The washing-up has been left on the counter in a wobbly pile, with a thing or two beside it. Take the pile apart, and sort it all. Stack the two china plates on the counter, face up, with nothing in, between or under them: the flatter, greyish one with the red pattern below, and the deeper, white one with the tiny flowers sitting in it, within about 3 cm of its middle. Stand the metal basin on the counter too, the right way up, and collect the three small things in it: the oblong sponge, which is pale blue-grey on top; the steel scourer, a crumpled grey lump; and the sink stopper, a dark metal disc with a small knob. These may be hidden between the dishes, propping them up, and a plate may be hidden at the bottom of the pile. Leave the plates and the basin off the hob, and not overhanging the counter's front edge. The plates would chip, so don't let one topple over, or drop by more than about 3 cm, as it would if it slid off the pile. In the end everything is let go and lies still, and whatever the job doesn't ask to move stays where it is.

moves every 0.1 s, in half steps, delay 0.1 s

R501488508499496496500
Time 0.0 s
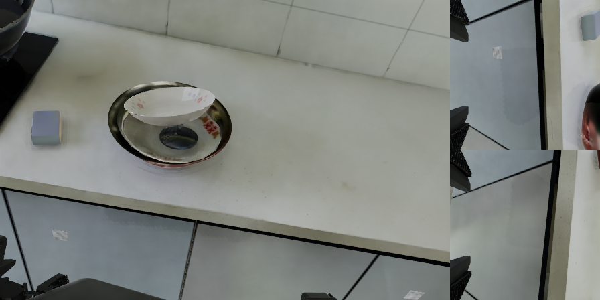C545 R557695345495560580600499508083e573681228 L447693358521558579597496477082e413682241

R502474514499492494500
R507440535500484488493
R508416547502476482493e649450638
R524398561499472474490e688402660
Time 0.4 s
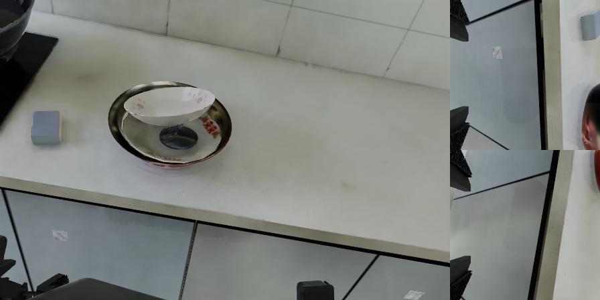C545 R554689348489562578598494518080e584677243 L447693358521558579597496477082e413682241

R527380571498468470493e696354663
R523376574498466468492e674320651
R523386572498470470495e623320626
R499422559499474474494
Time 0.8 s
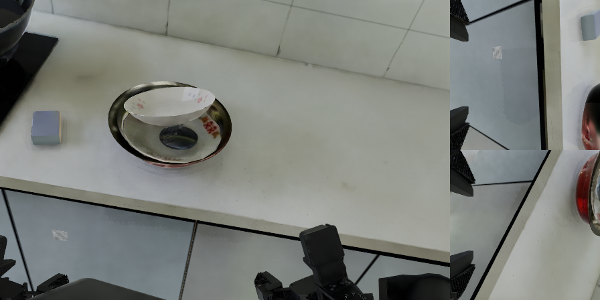C545 R556670359484565574590479538071e608658265 L447693358521558579597496477082e413682241

R472450548499472478495
R459462544497470478493
R455464544497470478495e494418579
R455466544499472476493e496404565
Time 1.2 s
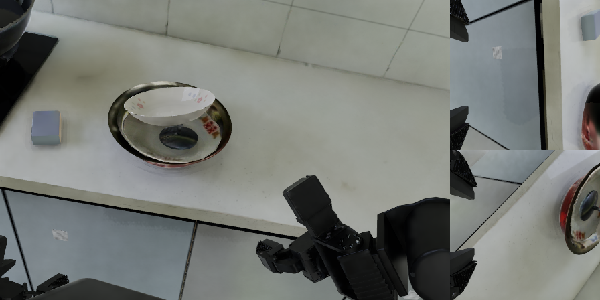C545 R549659370479570568573465558064e612636286 L447693358521558579597496477082e413682241

R457468540499472476495
R454470538499470476493
R454468538497470476495
R452468538497470478493
